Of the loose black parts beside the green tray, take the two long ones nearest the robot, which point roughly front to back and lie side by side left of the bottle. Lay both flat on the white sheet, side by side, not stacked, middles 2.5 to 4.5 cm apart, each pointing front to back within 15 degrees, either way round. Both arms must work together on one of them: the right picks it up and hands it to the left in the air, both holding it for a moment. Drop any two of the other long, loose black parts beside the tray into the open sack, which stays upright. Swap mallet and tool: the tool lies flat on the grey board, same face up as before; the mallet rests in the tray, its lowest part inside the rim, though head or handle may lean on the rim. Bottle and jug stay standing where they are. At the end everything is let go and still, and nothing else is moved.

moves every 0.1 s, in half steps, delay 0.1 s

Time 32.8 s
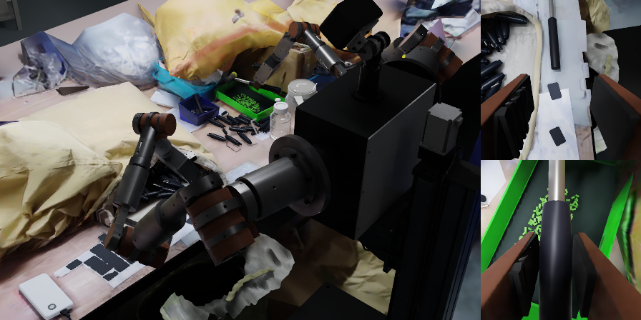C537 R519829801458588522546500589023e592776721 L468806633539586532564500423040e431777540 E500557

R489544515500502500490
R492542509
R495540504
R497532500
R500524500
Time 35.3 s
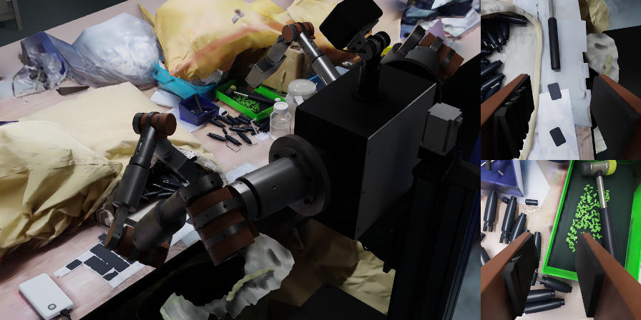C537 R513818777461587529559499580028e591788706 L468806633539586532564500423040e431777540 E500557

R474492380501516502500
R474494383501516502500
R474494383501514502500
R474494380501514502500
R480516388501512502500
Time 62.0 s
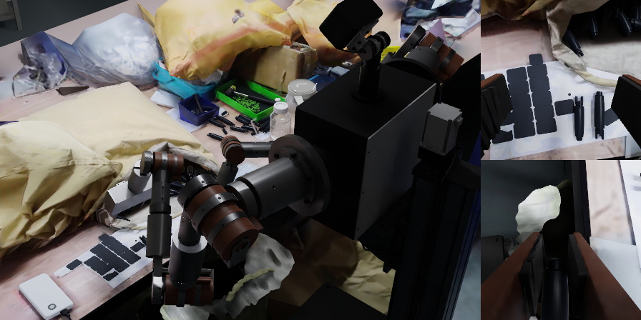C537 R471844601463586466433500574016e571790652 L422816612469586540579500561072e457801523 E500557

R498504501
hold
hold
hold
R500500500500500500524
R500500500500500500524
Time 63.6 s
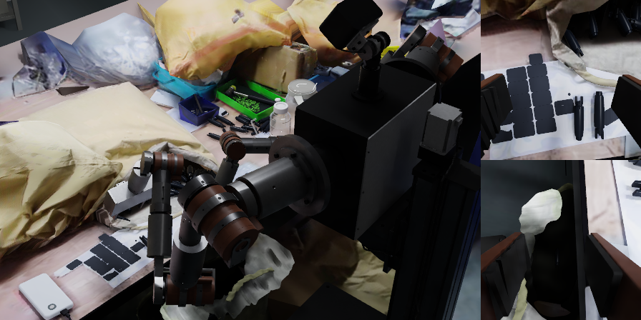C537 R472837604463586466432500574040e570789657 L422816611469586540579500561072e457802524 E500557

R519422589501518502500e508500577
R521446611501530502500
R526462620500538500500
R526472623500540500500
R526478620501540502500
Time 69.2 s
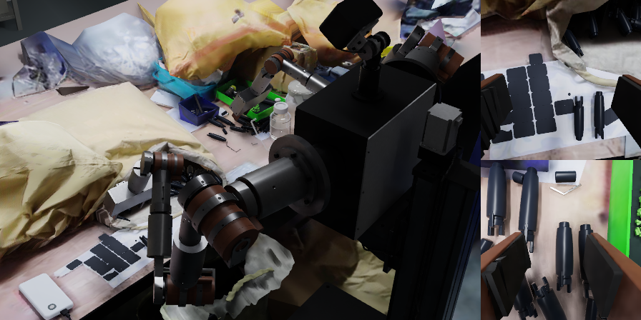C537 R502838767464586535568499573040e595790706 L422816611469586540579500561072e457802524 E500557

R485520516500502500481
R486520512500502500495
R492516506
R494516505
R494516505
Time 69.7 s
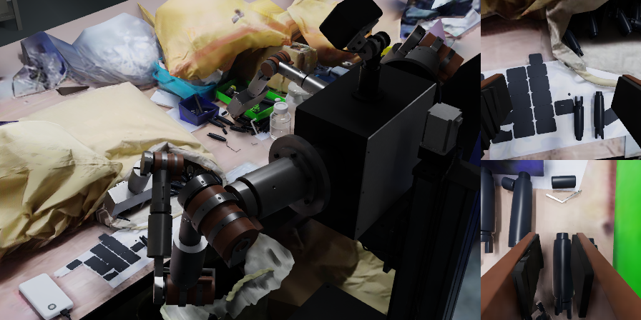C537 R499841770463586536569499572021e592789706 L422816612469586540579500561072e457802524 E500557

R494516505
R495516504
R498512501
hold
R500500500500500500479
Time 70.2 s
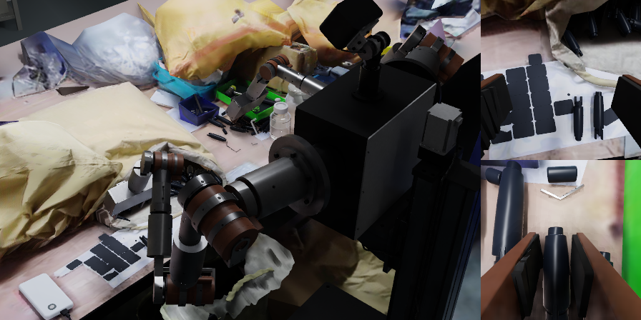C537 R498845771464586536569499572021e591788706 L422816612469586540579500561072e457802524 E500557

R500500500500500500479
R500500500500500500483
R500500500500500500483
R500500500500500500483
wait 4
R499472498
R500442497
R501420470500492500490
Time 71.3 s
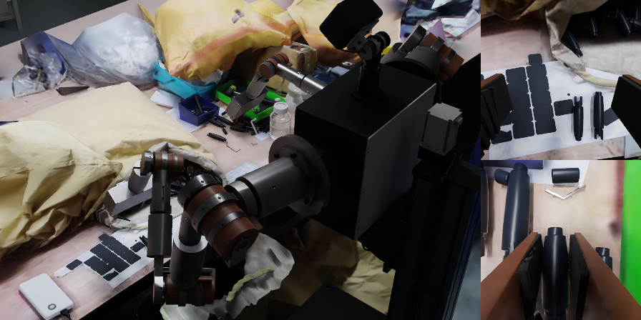C537 R498842770464587535569499573018e592788706 L422816612469586540579500561072e457802524 E500557

R500406445501484502490
R494434413501472502490
R490464387500460500490
R491472382500458500490
R491470382500458500490
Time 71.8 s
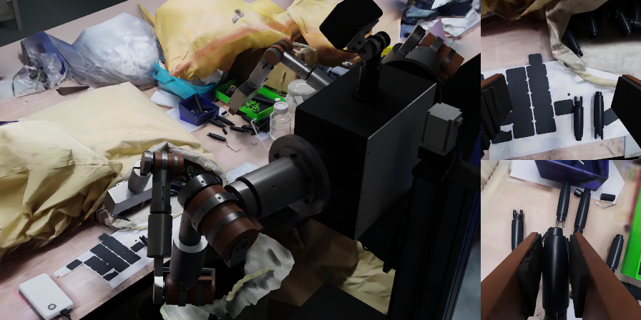C537 R496823749456586526549499587018e596790707 L422816612469586540579500561072e457802524 E500557

R490470377500458500490
R488470379500458500490
R488474379500460500490
R488476376500460500490
R487484377500460500490
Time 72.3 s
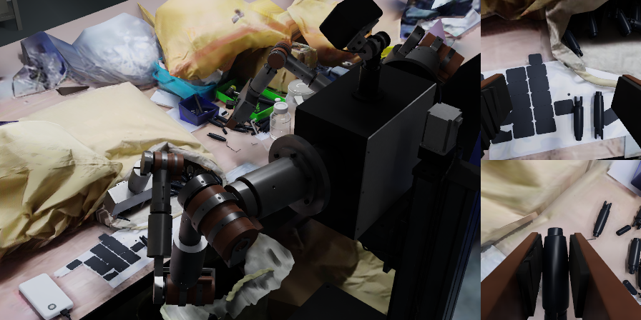C537 R493817716450586507511499599018e596792703 L422816612469586540579500561072e457802524 E500557

R487490374500462500490
R488498373500464500490e478512459
R487504374498466501490e478512456
R486512370498468501490
R488518373500468500490
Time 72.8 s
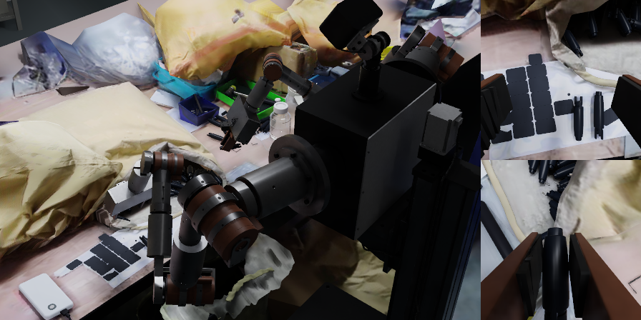C537 R490816682451587489477499597018e591794695 L422816612469586540579500561072e457802524 E500557

R488518373500470500490
R488518376500470500490
R487518374500470500490
R488518373500470500490
R488520373500470500490
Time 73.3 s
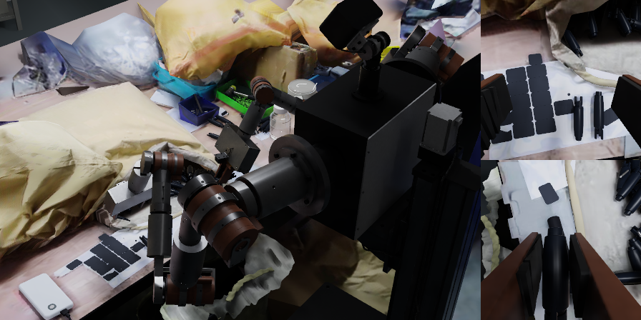C537 R487821648456587476450499587018e584795682 L422816612469586540579500561072e457802524 E500557

R487522377499470498490
R483544388499478498490
R481566401500486500490
R485574424498492501490
R486580446
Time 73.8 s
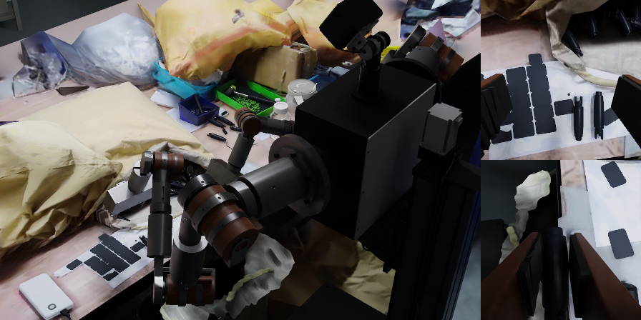C537 R481833618462586467433499574018e578794668 L422816612469586540579500561072e457802524 E500557

R490562464
R496540477
R498518489
R500504497e495496507
hold
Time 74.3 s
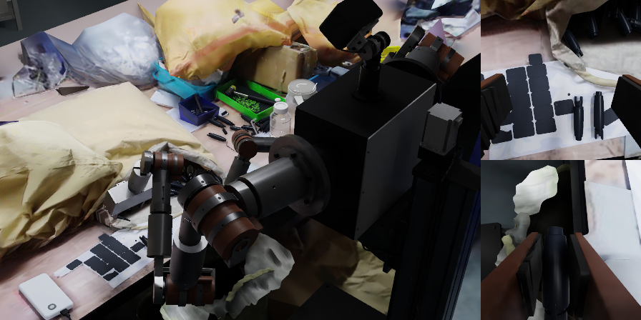C537 R479845611462586467433499574018e579795662 L422816612469586540579500561072e457802524 E500557

hold
hold
hold
R498500501500500500514
R500502500500500500512
R500500500500500500507
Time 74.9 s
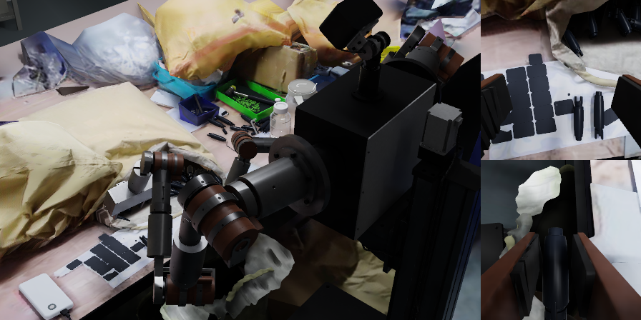C537 R479845610463586466432499574026e578795663 L422816612469586540579500561072e457802524 E500557

hold
hold
hold
hold
hold
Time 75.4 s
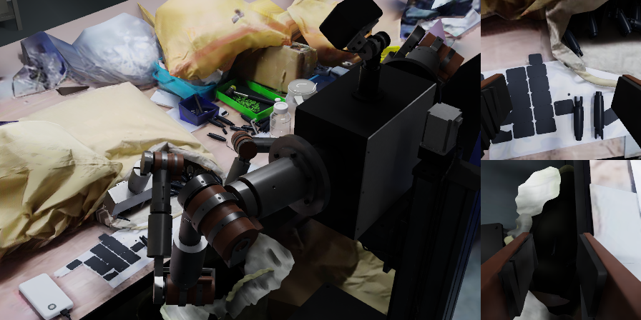C537 R479845610462586466432499574030e578795663 L422816612469586540579500561072e457802524 E500557

R505478506
R511454509
R516424518500500500520
R521406524500500500520
R518414524501500502505
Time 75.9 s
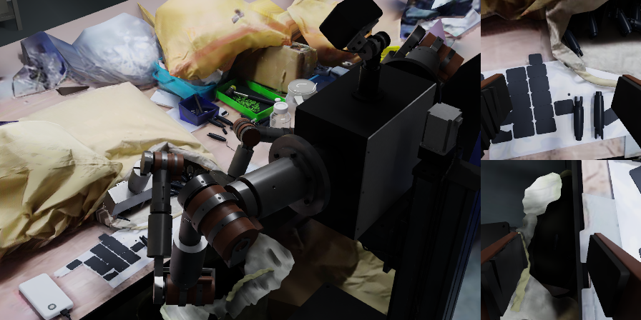C537 R483833613463587466432500574047e577794666 L422816612469586540579500561072e457802524 E500557

R518426521
R511446516e488486529
R506464510e491488523
R502482506
R498494501
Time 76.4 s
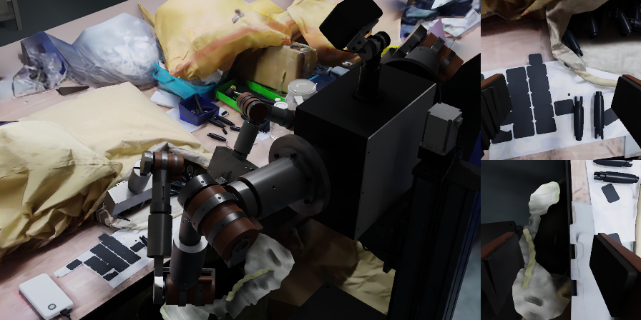C537 R486818617463587467432500574049e575791672 L422816612469586540579500561072e457802524 E500557

hold
hold
hold
hold
hold
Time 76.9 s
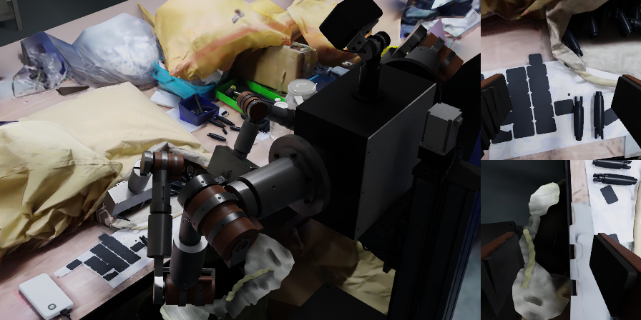C537 R486817617463587467432499574049e574791672 L422816612469586540579500561072e457802524 E500557

hold
hold
hold
hold
hold
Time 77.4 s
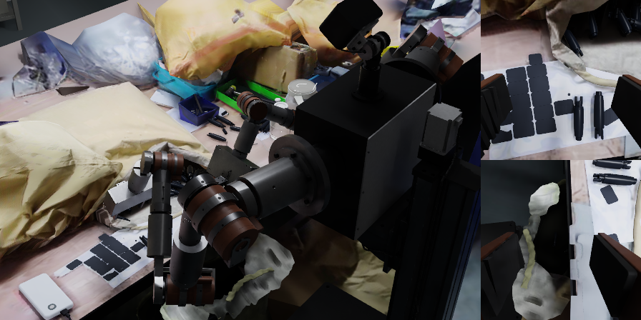C537 R486817617463587467432499574049e574791672 L422816612469586540579500561072e457802524 E500557

hold
hold
hold
hold
hold
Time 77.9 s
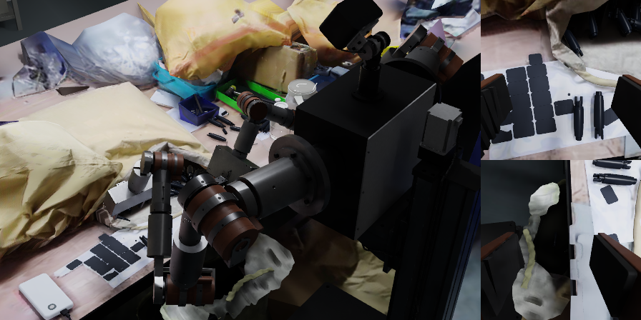C537 R486817617463587467432499574049e574791672 L422816612469586540579500561072e457802524 E500557

done
